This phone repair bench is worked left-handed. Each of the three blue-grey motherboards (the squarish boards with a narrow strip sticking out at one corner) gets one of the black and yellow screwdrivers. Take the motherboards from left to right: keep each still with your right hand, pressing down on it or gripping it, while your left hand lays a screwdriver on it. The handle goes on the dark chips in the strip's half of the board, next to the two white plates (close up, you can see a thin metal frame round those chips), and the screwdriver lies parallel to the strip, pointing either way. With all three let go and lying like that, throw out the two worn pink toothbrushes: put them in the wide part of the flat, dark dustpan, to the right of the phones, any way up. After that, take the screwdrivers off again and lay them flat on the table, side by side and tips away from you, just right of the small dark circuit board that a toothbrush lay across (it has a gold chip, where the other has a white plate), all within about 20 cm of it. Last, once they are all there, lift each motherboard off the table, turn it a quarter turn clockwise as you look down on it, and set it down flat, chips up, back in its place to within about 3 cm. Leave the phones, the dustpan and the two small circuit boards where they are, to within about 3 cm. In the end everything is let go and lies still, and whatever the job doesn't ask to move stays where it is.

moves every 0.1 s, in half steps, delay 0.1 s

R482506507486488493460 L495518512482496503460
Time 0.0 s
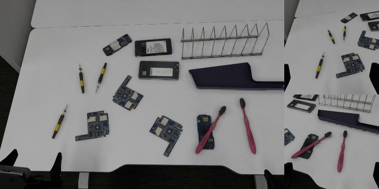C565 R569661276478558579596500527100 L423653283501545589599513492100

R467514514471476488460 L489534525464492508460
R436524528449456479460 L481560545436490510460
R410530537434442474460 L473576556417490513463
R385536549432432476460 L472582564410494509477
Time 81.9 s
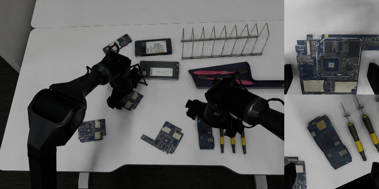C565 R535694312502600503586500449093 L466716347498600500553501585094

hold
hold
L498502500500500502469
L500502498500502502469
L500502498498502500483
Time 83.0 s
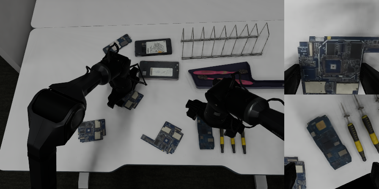C565 R535694311502600503586499449093 L465716346497600499554503584074

L500412504500532500490
L501416516504564498490
L504432530508586494490
L504456534508602492490
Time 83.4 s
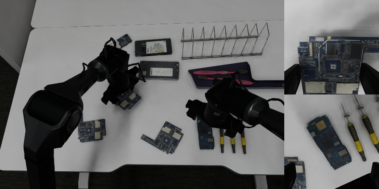C565 R535694311502600503586499449093 L464709346495600497575506566074

L506466534508606492490
L510470533508606492490
L512472533508606494490
L514478533506608494490
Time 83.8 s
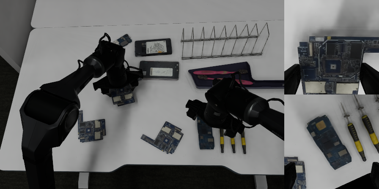C565 R535694311502600503586499449093 L463707349497600498599503511074

L516480533506608494490
L516498531506596494490
L516516529506584494490
L516528525506552494490
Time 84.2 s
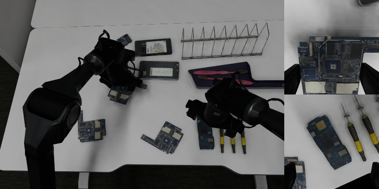C565 R535694311502600503586499449093 L463710351497600496590501456074

L515530523508526492490
L516518525511508491490
L515510521511502491490
L513498519510500493490
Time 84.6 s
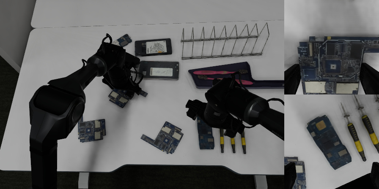C565 R535694311502600503586499449093 L463716352498600497584500447074

L513496515508500494490
L513496513506500496490
L511496511506500496490
L511494511506500496490
L511494511506500496490
L511496511506500496490
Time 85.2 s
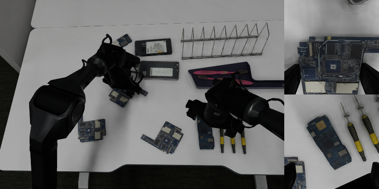C565 R535694311502600503586499449093 L464716353499600498585500447074

L508496508
L506494506
L502494502
L502496502
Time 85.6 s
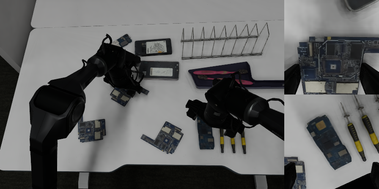C565 R535694311502600503586499449093 L465716354500600499585499447074

L500496502
L500496502
L500496502
L502496500
L500496500
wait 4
L500496500500500500521
L500496500500500500521
L500488500500500500513
L500480500
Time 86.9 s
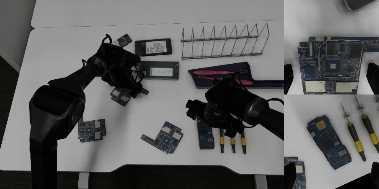C565 R535694311502600503586499449093 L465715354501600500585500447094

L496452496
L492428494
L473414484504500498500
L456412475506500496500
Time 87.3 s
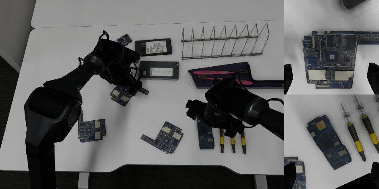C565 R535694311502600503586499449093 L464706353501600502584500446094

L452434473506500496500
L458456472
L475480481
L487494489
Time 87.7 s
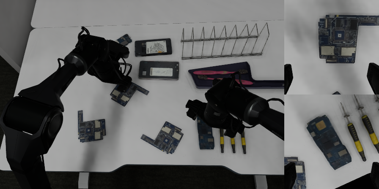C565 R535694311502600503586499449093 L458695351504600506584500446094

L494502492
L496504492
L496502492
L496502494
L498502494
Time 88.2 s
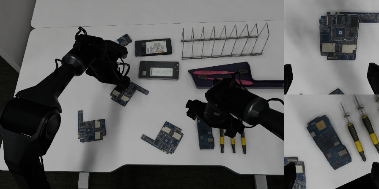C565 R535694311502600503586499449093 L457695350504600505584500446094

L498502496
hold
hold
hold
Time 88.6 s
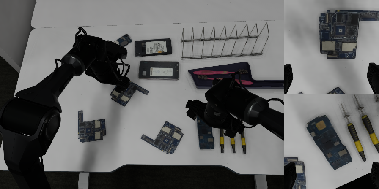C565 R535694311502600503586499449093 L457695350504600504584499446094

hold
hold
hold
hold
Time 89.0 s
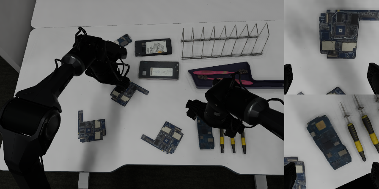C565 R535694311502600503586499449093 L457696350503600504584499446094

hold
hold
hold
hold
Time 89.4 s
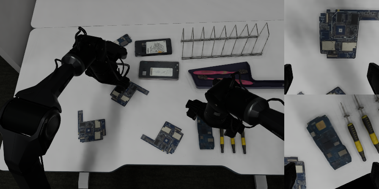C565 R535694311502600503586499449093 L457696350503600504584499446094

hold
hold
hold
hold
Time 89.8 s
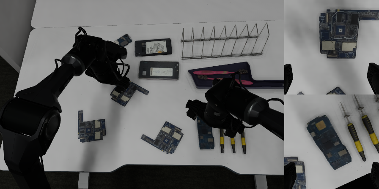C565 R535694311502600503586499449093 L457696350503600504584499446094

done
